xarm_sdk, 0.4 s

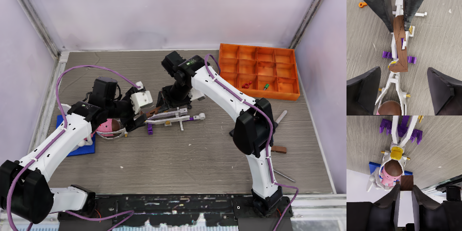R 326 43 158, 4 33 -94, -92 -36 -16, 18. L 293 112 170, 35 -71 -62, -94 -31 -17, 67. Camera -162 -9 962, 49 1 -87, -1 -100 -2
right.set_servo_cartesian([325.5, 43.4, 157.9, -170.2, 16.9, -65.9])
right.set_gripper_position(170)
left.set_servo_cartesian([292.9, 112.1, 170.2, -164.3, -50.2, -84.0])
left.set_gripper_position(638)

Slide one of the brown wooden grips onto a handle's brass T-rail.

right.set_servo_cartesian([368.1, 13.3, 108.8, -176.9, 26.5, -75.6])
right.set_gripper_position(0)
left.set_servo_cartesian([330.1, 100.9, 135.1, -154.1, -44.0, -96.5])
left.set_gripper_position(850)
